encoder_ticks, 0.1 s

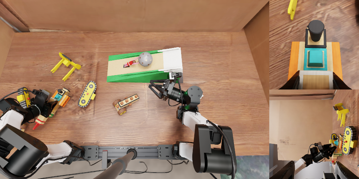R joints -4 86 20 65 -71 91, 299 -113 203, 41 91 1, 0 1 -100, 44. L joints 51 91 46 -35 41 77, 262 398 70, 61 -31 -73, -48 -88 -3, 31. Camera 53 -33 850, 33 0 -95, -1 -100 0
1997,3025,2276,2792,1246,3080,44,2627,3079,2573,1654,2518,2921,31

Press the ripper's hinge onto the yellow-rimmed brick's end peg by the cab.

1997,3025,2276,2792,1246,3080,45,2627,3089,2561,1651,2537,2924,0
